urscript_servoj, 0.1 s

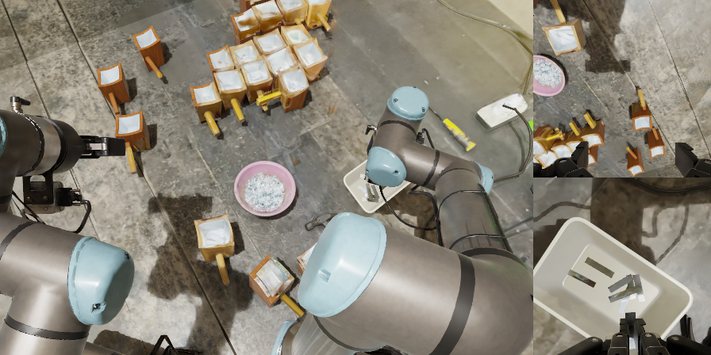R joints 66 -80 116 -126 -90 -95, 500 -296 102, -1 0 -100, -95 31 0, 9. L joints 73 -126 111 -104 -81 -15, 379 284 443, 50 0 -87, -1 100 0, 88. Camera 29 4 1024, 45 -3 -89, -2 -100 2
servoj([1.1574, -1.4016, 2.0299, -2.1990, -1.5746, -1.6637]) # right
rq_move(227) # right
servoj([1.2707, -2.1986, 1.9351, -1.8093, -1.4182, -0.2661]) # left
rq_move(0) # left

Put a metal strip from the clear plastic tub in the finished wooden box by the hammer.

servoj([1.1613, -1.4129, 2.0375, -2.1962, -1.5746, -1.6476]) # right
rq_move(254) # right
